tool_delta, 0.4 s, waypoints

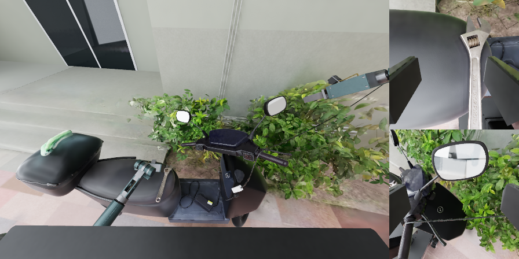R 493 258 456, -31 75 59, 91 5 42, 80. L -264 792 417, 0 92 40, 100 3 -7, 57. Base. Camera 1624, 0 70 72, 100 -1 0

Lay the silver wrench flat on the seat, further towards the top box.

R500500501500500500500 L470551542499479503499 B500500500
